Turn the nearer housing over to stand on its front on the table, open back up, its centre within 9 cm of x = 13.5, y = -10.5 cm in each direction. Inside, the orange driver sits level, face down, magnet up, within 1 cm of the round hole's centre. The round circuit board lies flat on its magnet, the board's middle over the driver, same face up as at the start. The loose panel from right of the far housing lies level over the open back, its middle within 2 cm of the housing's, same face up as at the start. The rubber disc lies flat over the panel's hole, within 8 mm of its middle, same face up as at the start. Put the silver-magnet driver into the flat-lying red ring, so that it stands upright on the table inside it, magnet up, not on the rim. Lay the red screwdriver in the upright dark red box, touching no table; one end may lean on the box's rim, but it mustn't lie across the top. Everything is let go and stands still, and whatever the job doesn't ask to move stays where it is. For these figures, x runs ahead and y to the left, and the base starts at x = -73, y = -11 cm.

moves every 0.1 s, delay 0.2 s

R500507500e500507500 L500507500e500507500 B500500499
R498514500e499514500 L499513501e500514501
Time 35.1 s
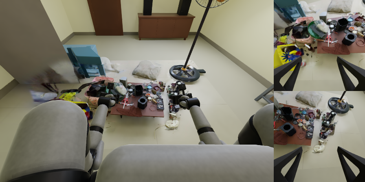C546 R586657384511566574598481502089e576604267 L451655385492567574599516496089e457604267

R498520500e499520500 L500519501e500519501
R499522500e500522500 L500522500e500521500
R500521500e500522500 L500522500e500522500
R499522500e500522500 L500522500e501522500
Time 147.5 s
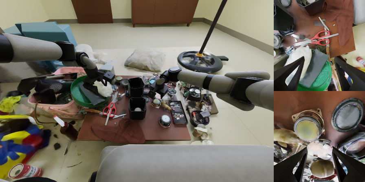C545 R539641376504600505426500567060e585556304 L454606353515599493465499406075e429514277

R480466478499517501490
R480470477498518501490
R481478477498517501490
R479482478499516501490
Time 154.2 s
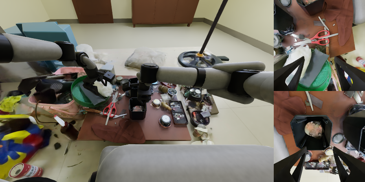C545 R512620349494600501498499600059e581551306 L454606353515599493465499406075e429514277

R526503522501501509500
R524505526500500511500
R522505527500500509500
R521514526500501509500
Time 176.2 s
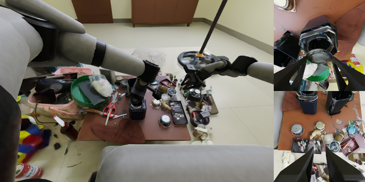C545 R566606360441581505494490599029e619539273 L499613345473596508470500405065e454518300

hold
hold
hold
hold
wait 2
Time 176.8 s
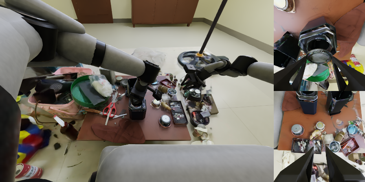C545 R566606360441581505494490599029e619539273 L499613345473596508470500405065e454519300

L502504500
L504508499
L505509500
L505509500
L504508503
L503506503
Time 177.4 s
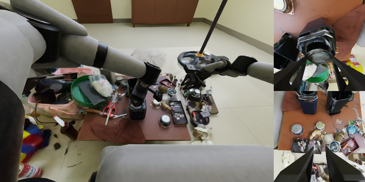C545 R566606360441581505494490599029e619539273 L500615344473596507470499405065e455520301

L502506502
L501506503
L500505503
L500503502
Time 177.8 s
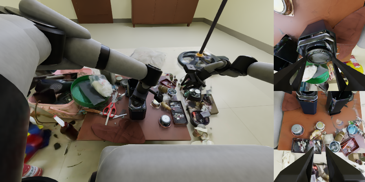C545 R566606360441581505494490599029e619539273 L501617344473596507470499405065e456521302

L500502502501499500514
L500502502501499500509
L501502502501500500506
L501502502
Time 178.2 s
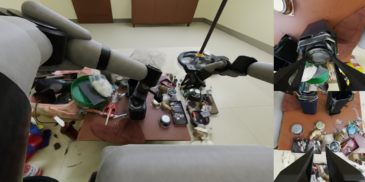C545 R566606360441581505494490599029e619539273 L501617344473596508471499404071e456522302

L500502501
L499502501
hold
hold
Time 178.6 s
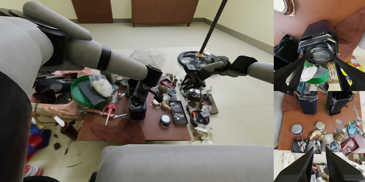C545 R566606360441581505494490599029e619539273 L501618344473596509471500404074e456521302

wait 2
L500486500
L500470500
L493461502
L484461505
L487477503
L496490500
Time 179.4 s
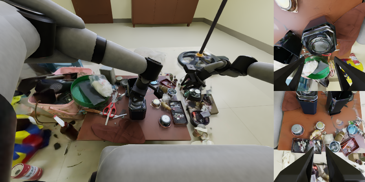C545 R566606360441581505494490599029e619539273 L499608345472595509470500405074e455516299

L504499496
L504500495
L504500495
L504500495
L503499497
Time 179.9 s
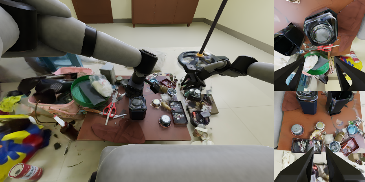C545 R566606360441581505494490599029e619539273 L495604347471595510471502404074e452512296

L502500499
hold
hold
hold
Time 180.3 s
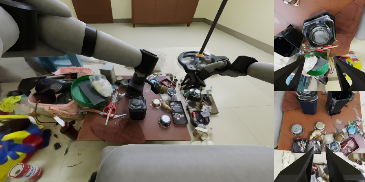C545 R566606360441581505494490599029e619539273 L496604346472595509471501404074e452512296

hold
hold
hold
hold
